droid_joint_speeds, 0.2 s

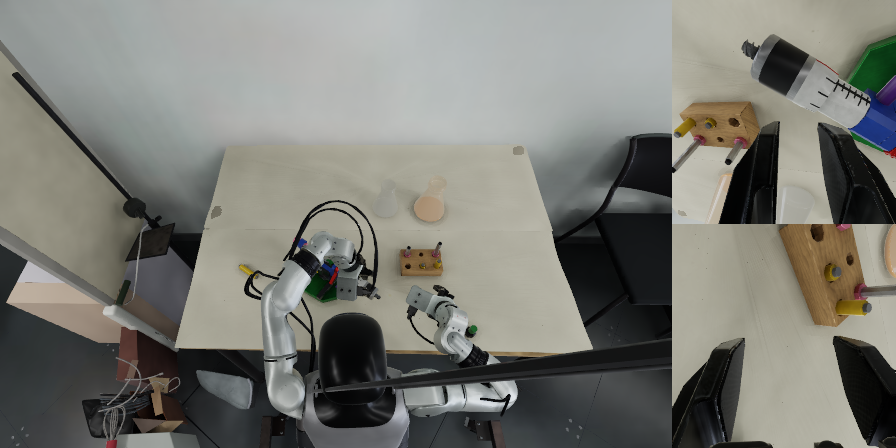R joints -5 -67 -5 -53 -14 71 62, 254 -227 106, 64 4 -77, 71 -44 56, 50. L joints -123 28 -107 40 -16 -64 -48, 296 -36 162, 7 -27 -96, 25 94 -25, 21. Camera -96 17 1053, 53 1 -85, -3 -100 -3

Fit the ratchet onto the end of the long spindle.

[-0.74, -0.52, 0.48, 0.54, 0.29, 0.41, 0.49, 0.39, 0.00, 0.00, 0.00, 0.00, 0.00, 0.00, 0.00, 0.73]
